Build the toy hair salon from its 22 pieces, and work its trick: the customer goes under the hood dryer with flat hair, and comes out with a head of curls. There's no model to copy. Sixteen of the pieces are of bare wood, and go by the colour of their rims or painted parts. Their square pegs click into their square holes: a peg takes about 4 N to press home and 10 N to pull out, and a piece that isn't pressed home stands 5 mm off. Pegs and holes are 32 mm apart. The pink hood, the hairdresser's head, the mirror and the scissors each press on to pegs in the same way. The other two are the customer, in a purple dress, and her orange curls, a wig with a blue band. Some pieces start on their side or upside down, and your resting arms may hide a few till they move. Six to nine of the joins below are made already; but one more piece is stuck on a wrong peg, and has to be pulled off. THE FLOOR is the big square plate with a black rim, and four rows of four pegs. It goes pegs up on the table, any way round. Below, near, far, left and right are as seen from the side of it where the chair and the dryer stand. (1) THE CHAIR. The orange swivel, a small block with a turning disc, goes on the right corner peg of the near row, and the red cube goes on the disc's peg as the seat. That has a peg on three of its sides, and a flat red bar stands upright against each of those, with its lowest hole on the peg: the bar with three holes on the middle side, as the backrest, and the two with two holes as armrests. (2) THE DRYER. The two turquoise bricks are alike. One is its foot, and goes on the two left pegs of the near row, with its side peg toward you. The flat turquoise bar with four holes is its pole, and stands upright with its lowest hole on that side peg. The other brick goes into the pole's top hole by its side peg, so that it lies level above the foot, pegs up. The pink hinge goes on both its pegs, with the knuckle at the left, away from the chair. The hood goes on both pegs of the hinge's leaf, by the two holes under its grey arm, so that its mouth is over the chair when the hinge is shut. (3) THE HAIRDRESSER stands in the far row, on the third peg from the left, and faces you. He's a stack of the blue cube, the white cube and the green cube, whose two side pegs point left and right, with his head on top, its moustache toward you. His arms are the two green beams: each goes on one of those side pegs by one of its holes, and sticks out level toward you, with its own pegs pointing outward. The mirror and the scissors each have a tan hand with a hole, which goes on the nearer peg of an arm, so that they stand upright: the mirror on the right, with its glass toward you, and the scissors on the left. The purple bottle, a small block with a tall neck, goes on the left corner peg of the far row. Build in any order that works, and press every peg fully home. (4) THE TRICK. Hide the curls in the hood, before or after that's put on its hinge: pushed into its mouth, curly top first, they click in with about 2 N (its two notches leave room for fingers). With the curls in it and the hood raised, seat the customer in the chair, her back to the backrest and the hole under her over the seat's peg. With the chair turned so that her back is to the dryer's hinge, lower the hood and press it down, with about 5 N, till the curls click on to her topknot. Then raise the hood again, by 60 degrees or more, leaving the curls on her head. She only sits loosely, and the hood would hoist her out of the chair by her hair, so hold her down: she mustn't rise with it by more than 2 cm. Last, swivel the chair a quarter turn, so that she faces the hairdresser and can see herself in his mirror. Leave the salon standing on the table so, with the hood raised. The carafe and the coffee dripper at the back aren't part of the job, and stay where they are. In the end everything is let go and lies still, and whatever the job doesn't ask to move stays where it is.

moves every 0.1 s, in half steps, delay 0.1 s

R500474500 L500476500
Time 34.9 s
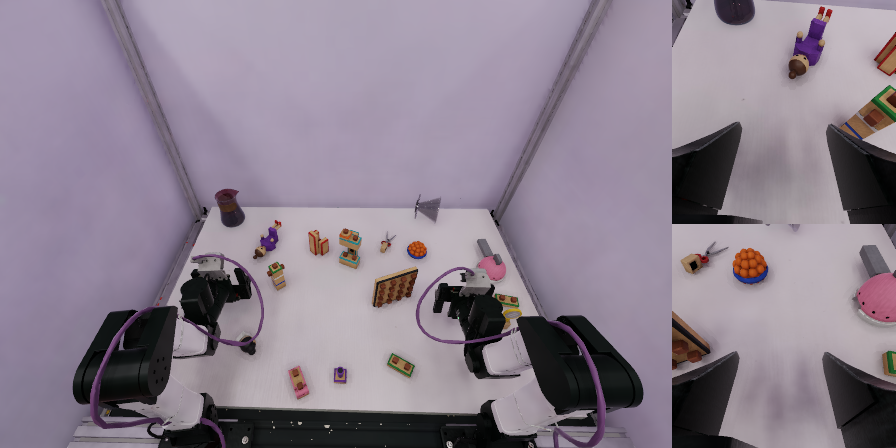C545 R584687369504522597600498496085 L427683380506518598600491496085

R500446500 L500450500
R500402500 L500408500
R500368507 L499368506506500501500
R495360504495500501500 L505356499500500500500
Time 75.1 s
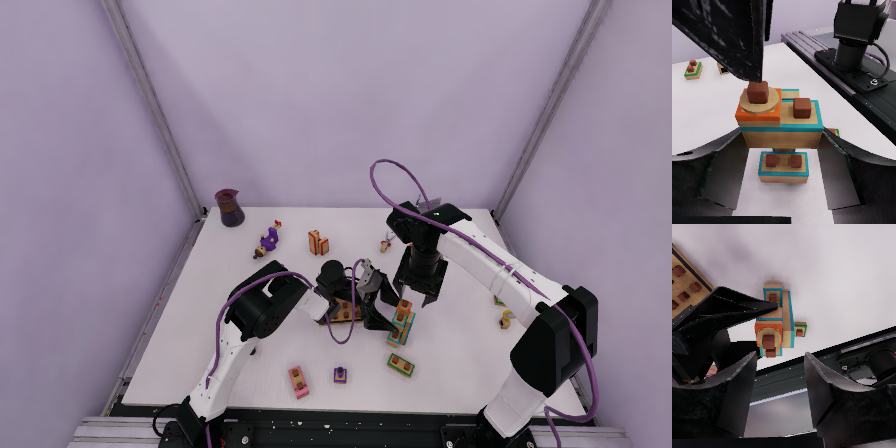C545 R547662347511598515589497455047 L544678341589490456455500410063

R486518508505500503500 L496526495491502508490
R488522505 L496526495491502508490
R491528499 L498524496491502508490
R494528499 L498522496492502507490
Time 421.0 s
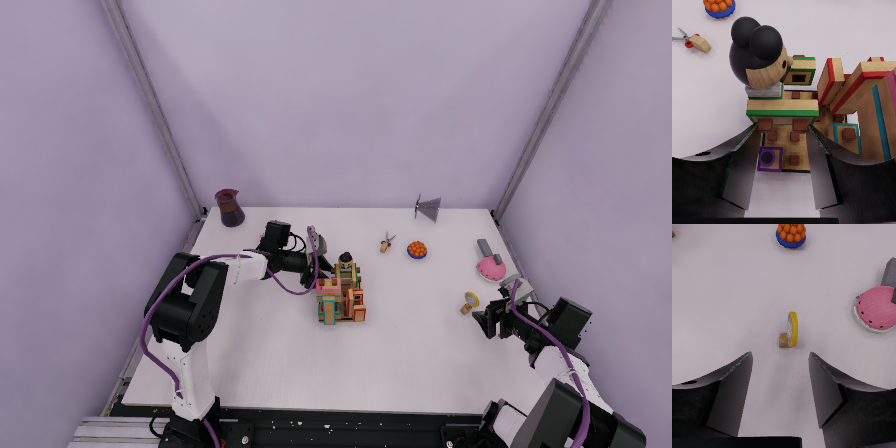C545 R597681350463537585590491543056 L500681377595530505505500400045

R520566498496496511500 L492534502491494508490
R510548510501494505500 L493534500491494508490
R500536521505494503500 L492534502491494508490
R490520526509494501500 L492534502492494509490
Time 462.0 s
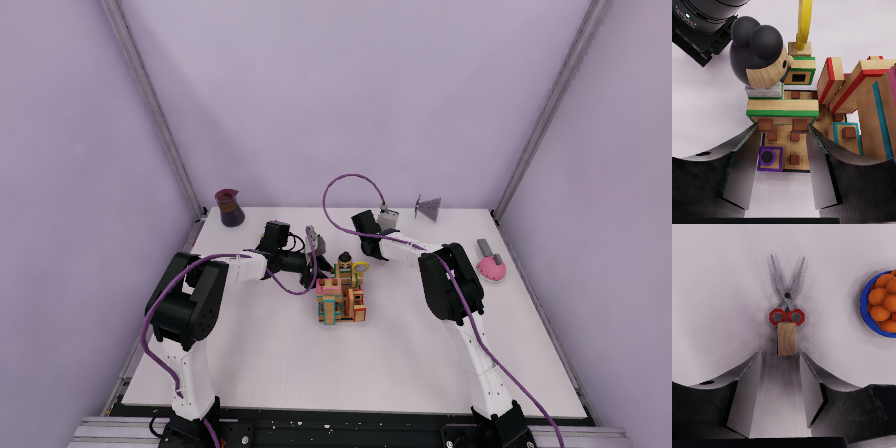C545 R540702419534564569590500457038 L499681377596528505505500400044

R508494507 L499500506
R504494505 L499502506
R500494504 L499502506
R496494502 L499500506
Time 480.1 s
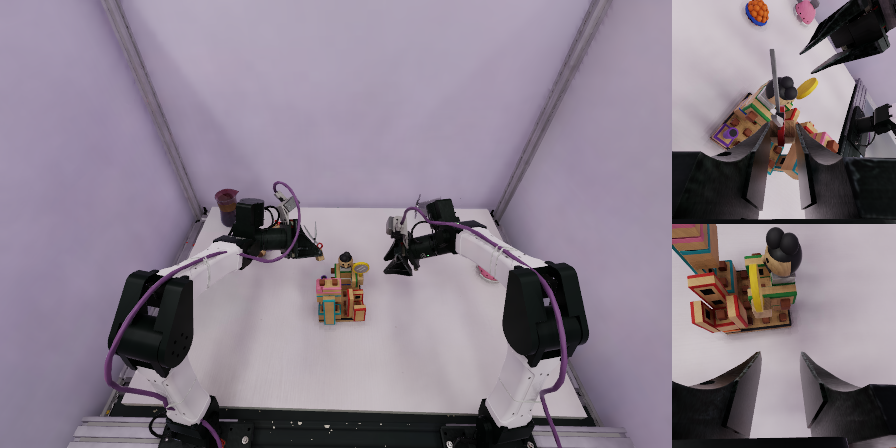C545 R534670378413548511510495599038 L490657380592526530540439431023

R445532464491478527500 L481574485561544519490
R437530466491484520500 L481570485556544516490
R442536469487488515500 L483566486549542512490
R453532473486492513500 L486562485546542508490
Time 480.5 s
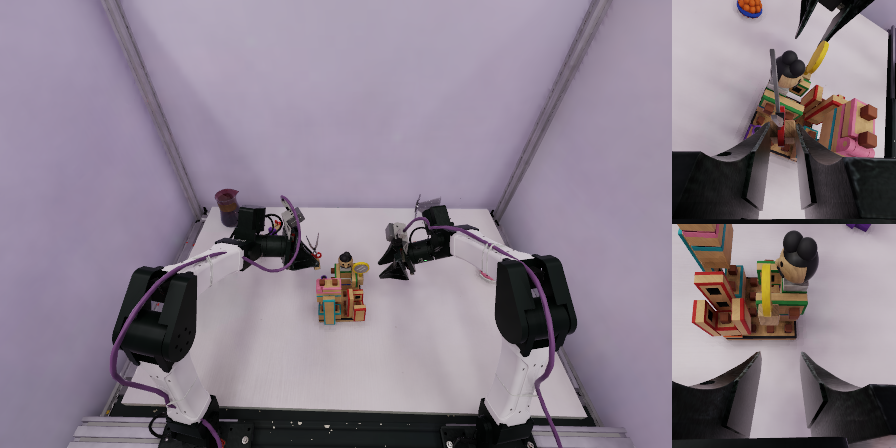C545 R529673376409540504501493600038 L489665378594527519527469409023

R471530479484494512500 L489554487541538505490
R483530477481496510500 L490542490538536501490
R489530475480494507500 L495532493534532497490
R491532472480494507500 L500528496531528495490
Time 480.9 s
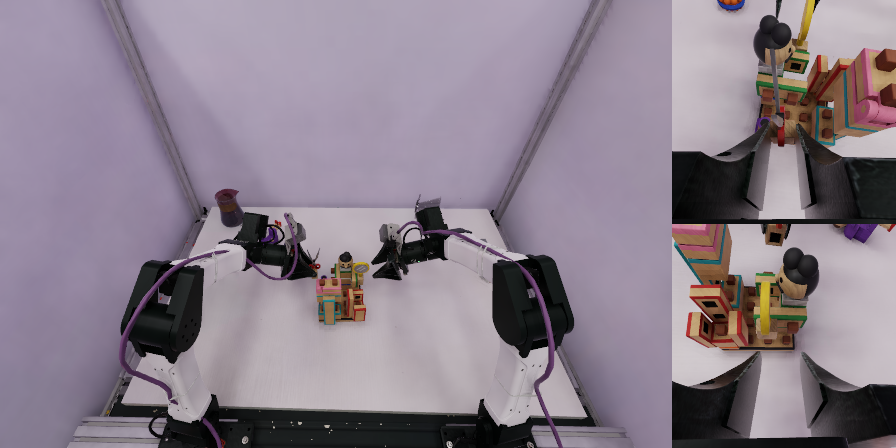C545 R526673377408539504501491600038 L488672375596528507511490401023

R490532469480494507500 L514524492519520495490
R490532469480494507500 L526522492510514494490
R490532469480494507500 L531516490503510495490
R490532469478494506500 L532518488499506495490
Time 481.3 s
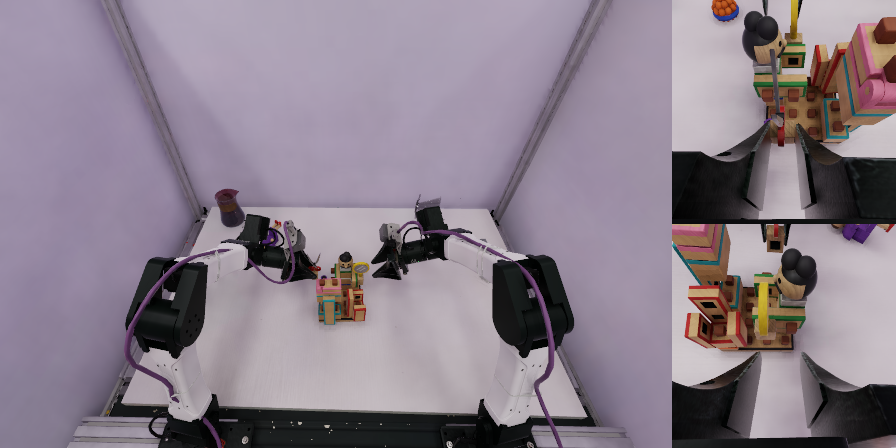C545 R526673377408538505501490600038 L488674376596527503502503400023

R491532467478494506500 L525520489493504496490
R491532467478494506500 L513518494490502497490
R491532467480494507500 L505514499489500498490
R491534467480492507500 L501516498489500498490
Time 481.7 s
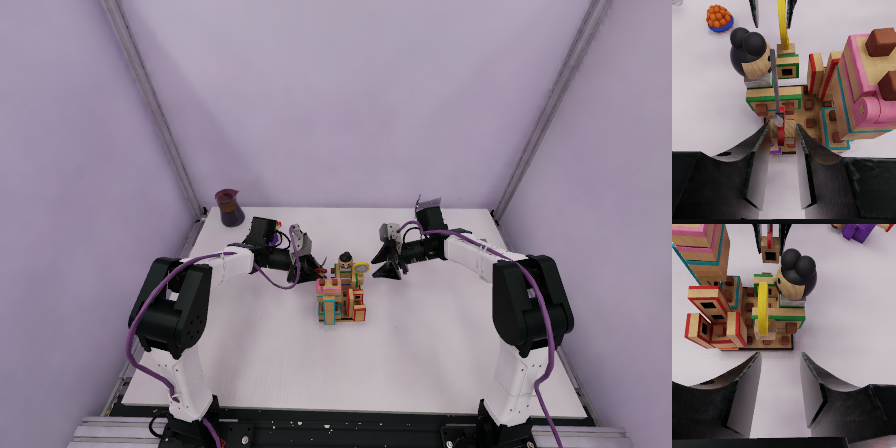C545 R526673377408538505501491600038 L492675374597526501499507400023

R491534467480492507500 L501516498489500498490
R490532469480492507500 L501516498489500498490
R490532469480492507500 L501516498488500500490
R491532467480492507500 L502516497488500500490
R491532467480492507500 L501516498488500500490
R490532469480494507500 L502516497488500500490
R490532469480494507500 L499516497488500500490
R492532470480494507500 L501516498488500500490
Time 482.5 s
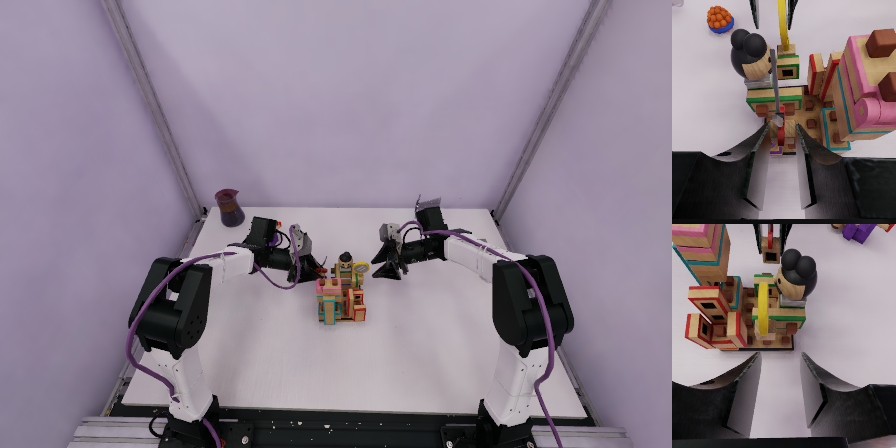C545 R526673377408538505501491600038 L493675374597526501499507400023

R491532467478492506500 L499518497488500500490
R491532467478492506500 L502516497488500500490
R491532467478492506500 L502516497488500500490
R491532467478492506500 L502516497488500500490
R491532467478492506500 L499516497488500500490
R491532467478492506500 L499516497488500500490
R494530471481494505500 L501516498488500500490
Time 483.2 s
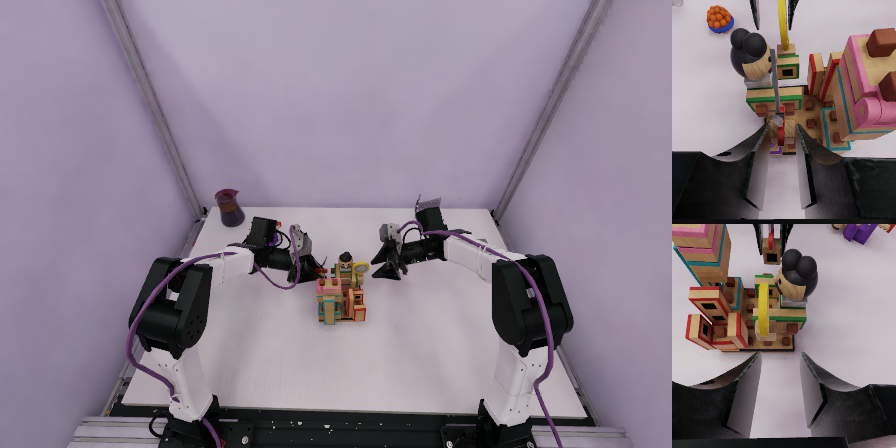C545 R525674377407537504501493600038 L493675374597526501499507400023

R495522476486496504500 L502512497489500498490
R498510483492498502500 L502512497489500498490
R498504487 L502510497491500499490
R499504490 L501510498491500499490
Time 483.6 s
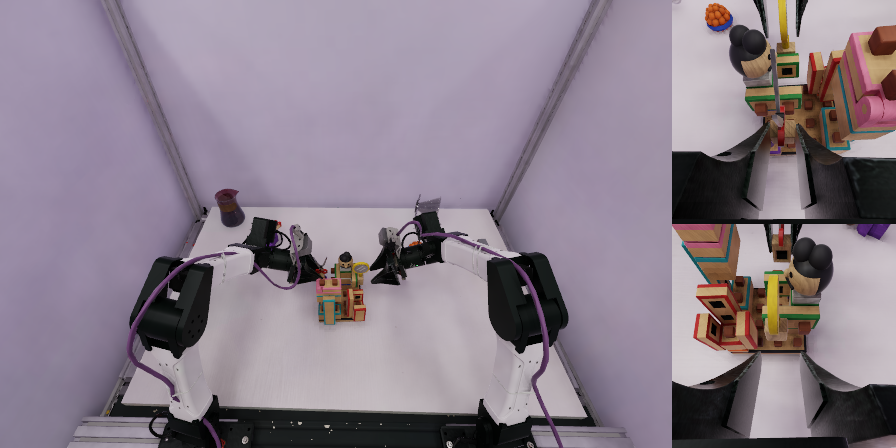C545 R525676375407536500499498600038 L493675374597526500499506400023

R499504490 L501510498491500499490
R500504493 L501510498491500499490
R500504493 L501510498491500499490
R495504497 L505508496490496497490
R490504501500502500500 L506508494488494493490
R487506499 L511512493491494492490
R482510499 L515510495494496494490
